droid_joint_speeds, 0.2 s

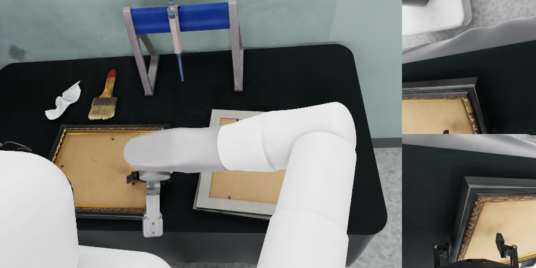R joints 80 15 -112 -94 -31 -5 45, 355 80 40, 18 33 -93, -18 94 30, 69. L joints -61 83 91 -97 84 -44 4, 349 365 42, 19 -32 -93, 17 94 -29, 69. Camera 11 -208 875, 50 17 -85, 9 -99 -14

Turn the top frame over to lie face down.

[-0.01, 0.36, -0.22, -0.62, -0.77, 0.59, -0.33, 0.01, 0.16, 0.37, 0.12, -0.06, 0.49, 0.84, 0.91, 0.00]
